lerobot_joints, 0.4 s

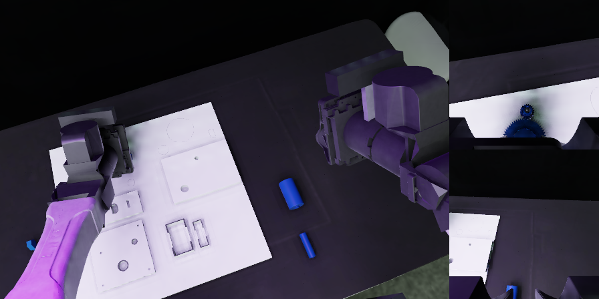R joints 0 72 73 -41 0 0, 340 -248 230, 76 1 -65, 0 -100 0, 28. L joints -15 127 90 -4 0 0, 548 103 32, 74 -20 -65, -25 -97 1, 43. Camera 157 10 761, 39 -16 -91, -40 -92 -1
{"right_j1.pos": 0.2, "right_j2.pos": 71.9, "right_j3.pos": 72.6, "right_j4.pos": -41.0, "right_j5.pos": -0.2, "right_j6.pos": 0.3, "right_grip.pos": 38, "left_j1.pos": -15.3, "left_j2.pos": 126.7, "left_j3.pos": 90.3, "left_j4.pos": -4.0, "left_j5.pos": -0.3, "left_j6.pos": -0.4, "left_grip.pos": 58}

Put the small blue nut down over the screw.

{"right_j1.pos": 0.2, "right_j2.pos": 71.9, "right_j3.pos": 72.6, "right_j4.pos": -41.0, "right_j5.pos": -0.2, "right_j6.pos": 0.3, "right_grip.pos": 38, "left_j1.pos": -15.2, "left_j2.pos": 122.9, "left_j3.pos": 94.2, "left_j4.pos": -11.1, "left_j5.pos": -0.4, "left_j6.pos": -0.5, "left_grip.pos": 59}
